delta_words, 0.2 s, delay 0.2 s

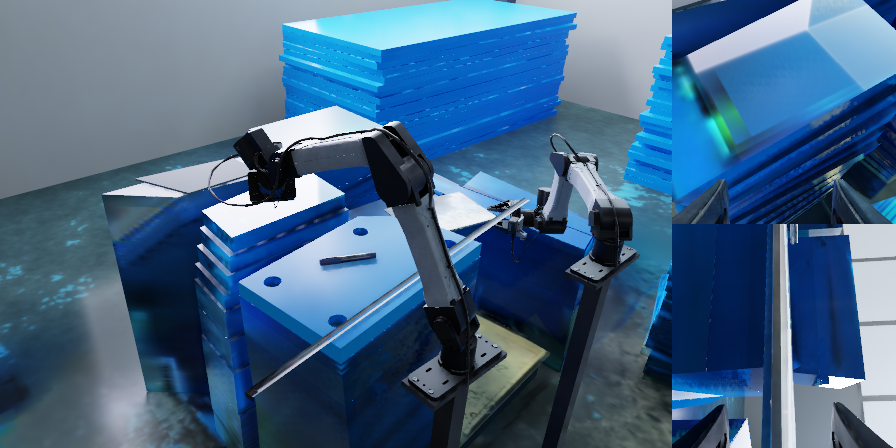R 505 890 1615, -98 5 20, -4 -100 5, 49. L -150 584 1180, -12 57 81, 99 -1 15, 49. Camera 1401, 0 49 87, 100 0 0

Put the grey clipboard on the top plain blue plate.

R right 48 up 5 near 8 tipnear 1 cw 16 tipright 4 open 1 L tipaway 0 open 1
